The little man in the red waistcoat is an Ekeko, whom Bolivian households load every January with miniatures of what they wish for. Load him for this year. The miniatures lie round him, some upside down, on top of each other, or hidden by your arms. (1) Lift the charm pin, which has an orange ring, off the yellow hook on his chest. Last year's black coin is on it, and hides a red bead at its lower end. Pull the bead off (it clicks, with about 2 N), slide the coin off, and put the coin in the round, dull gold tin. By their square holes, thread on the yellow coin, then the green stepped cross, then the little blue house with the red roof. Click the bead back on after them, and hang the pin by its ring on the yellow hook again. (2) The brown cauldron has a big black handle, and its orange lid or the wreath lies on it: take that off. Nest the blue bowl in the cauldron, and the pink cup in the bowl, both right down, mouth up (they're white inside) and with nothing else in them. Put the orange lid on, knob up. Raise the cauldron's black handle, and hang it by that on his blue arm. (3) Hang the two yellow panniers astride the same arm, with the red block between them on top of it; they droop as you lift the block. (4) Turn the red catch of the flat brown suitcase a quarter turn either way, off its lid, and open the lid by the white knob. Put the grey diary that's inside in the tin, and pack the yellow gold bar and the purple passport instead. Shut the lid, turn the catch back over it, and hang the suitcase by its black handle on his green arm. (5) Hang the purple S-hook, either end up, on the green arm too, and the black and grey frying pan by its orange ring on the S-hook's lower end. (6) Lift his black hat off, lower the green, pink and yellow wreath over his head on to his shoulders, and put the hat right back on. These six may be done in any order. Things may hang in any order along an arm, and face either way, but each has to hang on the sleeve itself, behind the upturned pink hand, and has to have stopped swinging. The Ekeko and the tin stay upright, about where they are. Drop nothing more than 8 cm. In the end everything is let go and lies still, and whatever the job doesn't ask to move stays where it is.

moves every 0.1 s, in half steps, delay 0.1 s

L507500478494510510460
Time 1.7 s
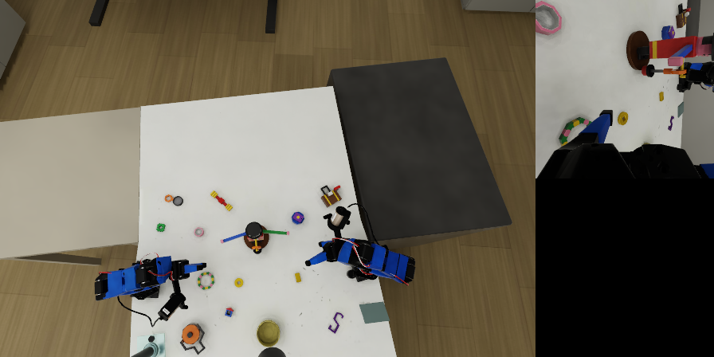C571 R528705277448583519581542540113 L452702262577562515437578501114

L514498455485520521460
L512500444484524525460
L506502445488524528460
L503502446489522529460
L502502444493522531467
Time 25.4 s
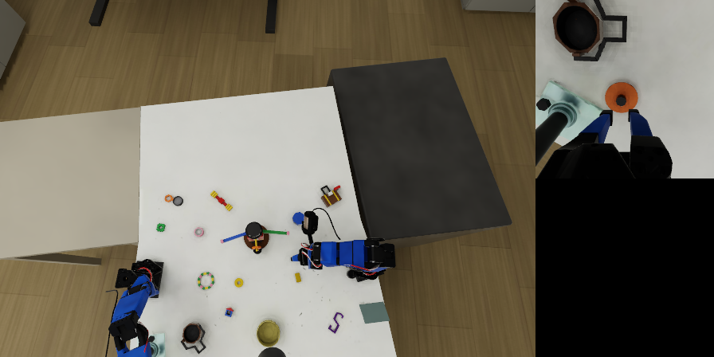C571 R524719270501600499600499503051 L432708195499600500435499576021

hold
R497476501501500503500
R497454501500500504500
R499456528
R501466555501496503500
R503474552
R500480554501496503500
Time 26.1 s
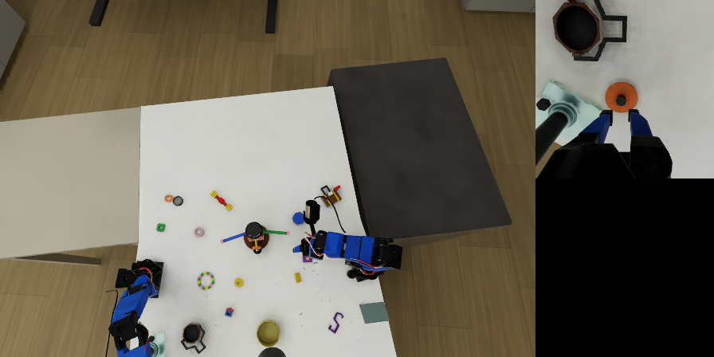C571 R525712277501600499600499505051 L432708195499600500435499576021

R498486564501490503500
R499490563502492501500
R497492538
R493494531500496500500
R490498531
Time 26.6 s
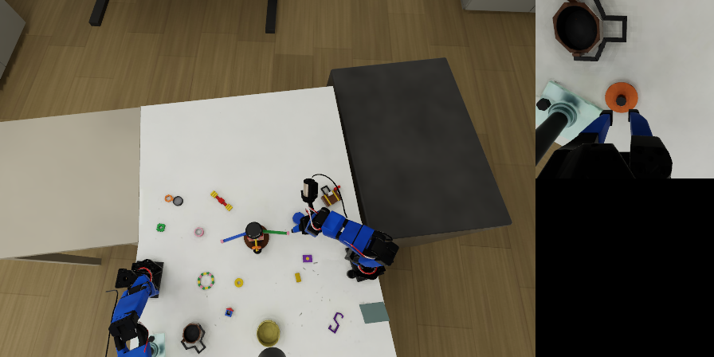C571 R523708291498600501599502511051 L432708195499600500435499576021

R488498530502498501500
R491498522
R493498519500498500500
R495498516
R494498513
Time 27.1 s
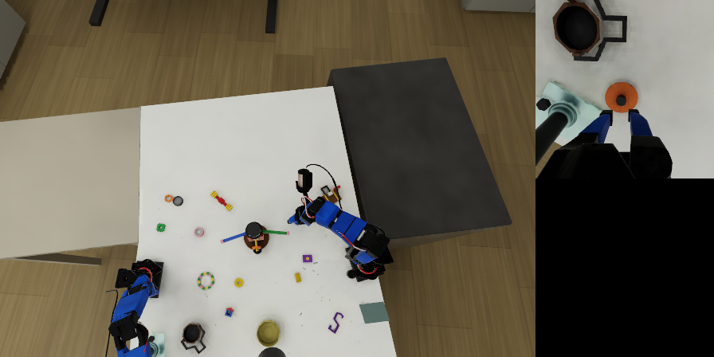C571 R521708297498600501599502514051 L432708195499600500435499576021

R494498513500498500500
R497500512
R495500511
R497498508
hold
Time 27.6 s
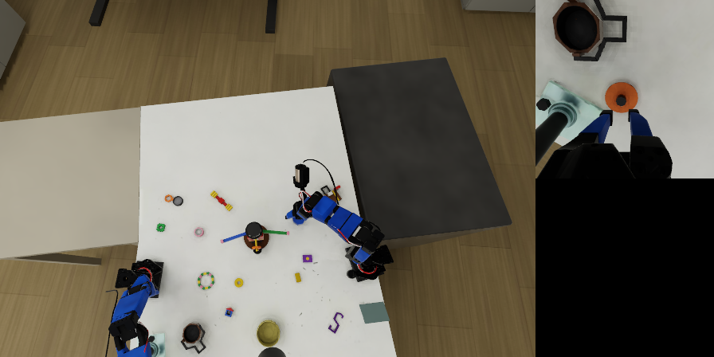C571 R519708301497600502599502514051 L432708195499600500435499576021

hold
hold
hold
R504506498
R508512495502500501500
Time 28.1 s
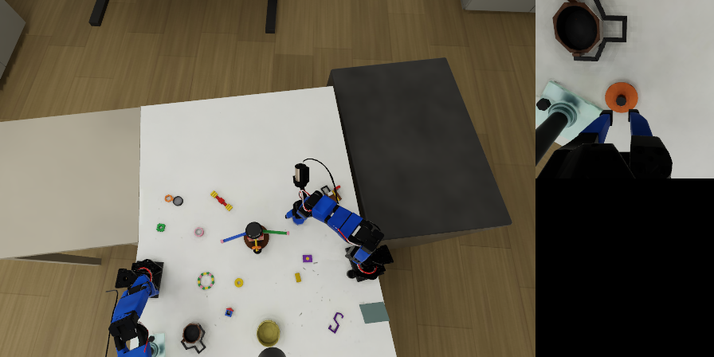C571 R519708301497600501599502514051 L432708195499600500435499576021

R505520496
R505528496498500499500
R502520497
R501516498
R501518498
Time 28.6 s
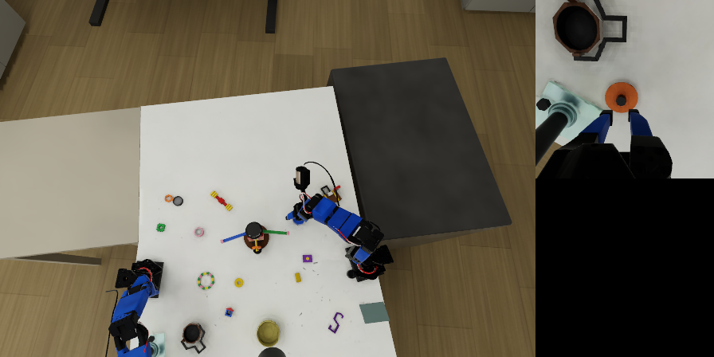C571 R520712301496600502599503514051 L432708195499600500435499576021

R501518498
R501512498
R501512498
R501514498
R502516497
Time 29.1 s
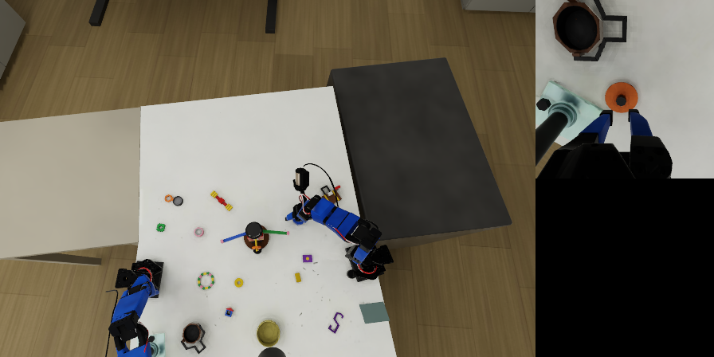C571 R520716301496600502599503514051 L432708195499600500435499576021

R501514498
R501508498
R503504499
hold
hold
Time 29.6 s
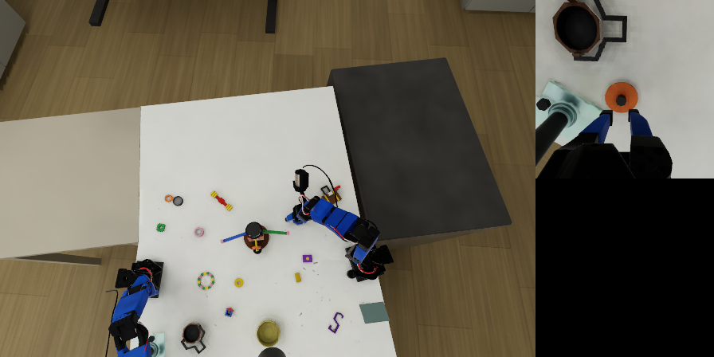C571 R520718301497600502599503514051 L432708195499600500435499576021

R499502497500500500491
R501502498500500500491
R500500500500500500483
R498500499500500500483
R500500500500500500483
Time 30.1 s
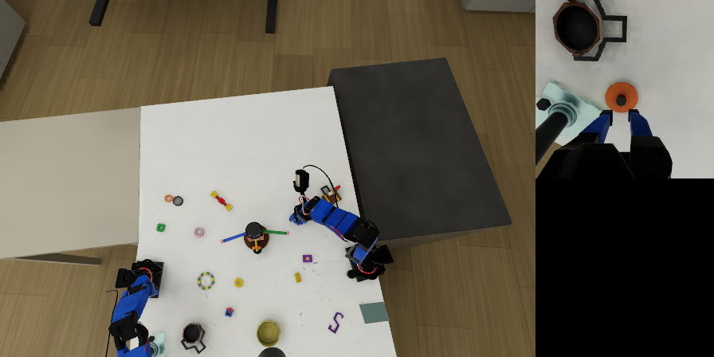C571 R520718301497600502599503514036 L432708195499600500435499576021

R500500500500500500483
R500500500500500500491
R500500500500500500491
R500500500500500500491
hold
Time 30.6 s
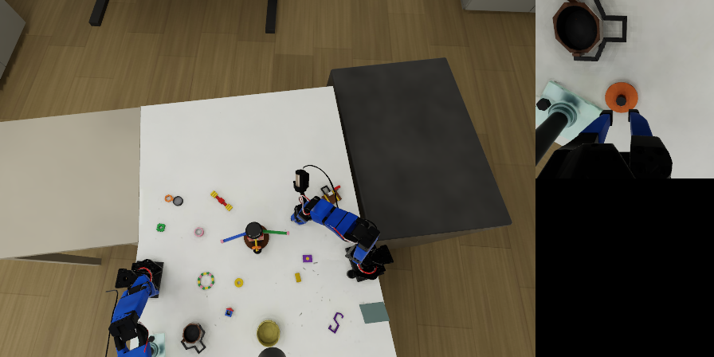C571 R520718301497600502599503514036 L432708195499600500435499576021

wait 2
R496486502502500501490
R495472504502500504490
R496462500502498501490
R491452499
R494464499
R496474500
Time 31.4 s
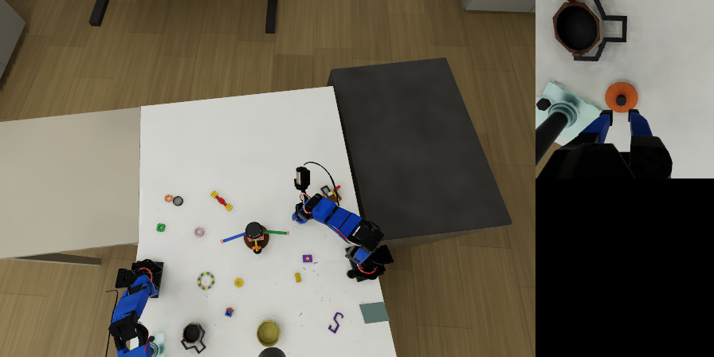C571 R520711300498600501599502514036 L432708195499600500435499576021

R498486499
R497492501
hold
R498496499
R498496499
hold
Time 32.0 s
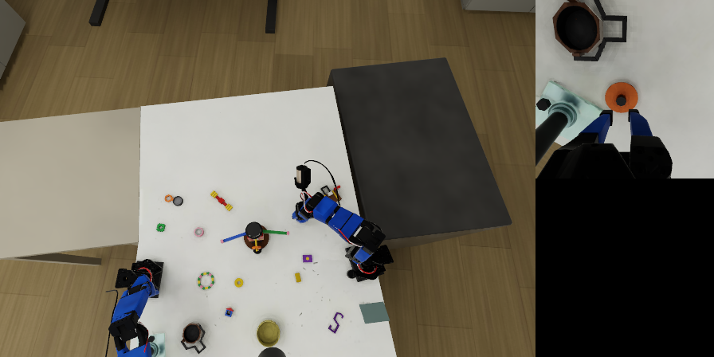C571 R521710300498600501599502514036 L432708195499600500435499576021

hold
hold
R501502484508490510490 L518494504490490496529
R505504465516482519490 L540488508479480492529
R509508456516480519490 L553482514476472490519
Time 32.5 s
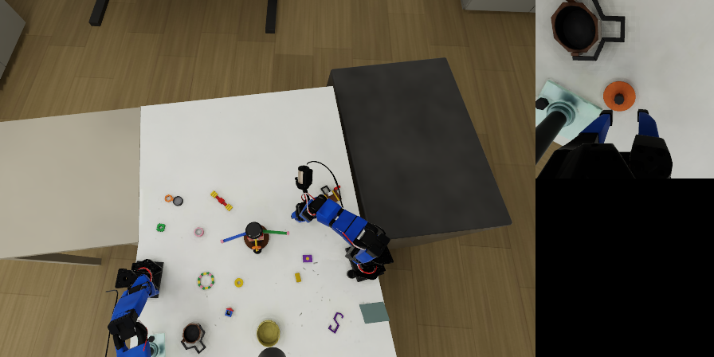C571 R520708299490599507598508518036 L434707194501600495433505574038

R505504461518480521490 L552482518477472488500
R497500467519478523490 L552480518475474487500
R492500471517478522490 L552482523477472488500
R486496477517480522490 L551482524478472486500
R480494478516480524490 L549484528476474485500
